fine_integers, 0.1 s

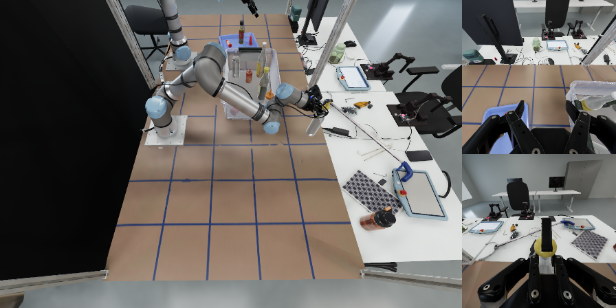R 948 -403 212, 88 1 -47, 1 -100 0, 27. L 617 422 334, 64 1 -76, 1 -100 0, 88. Camera 436 -1116 995, -1 49 -87, 100 0 -1
94801,-40297,21166,-26916,-117,-16098,2736,61719,42195,33438,-29471,-116,-10761,8759

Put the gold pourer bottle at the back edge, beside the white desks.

94721,-40364,20879,-26941,-116,-16066,14,61738,42188,33431,-29467,-95,-10764,8760
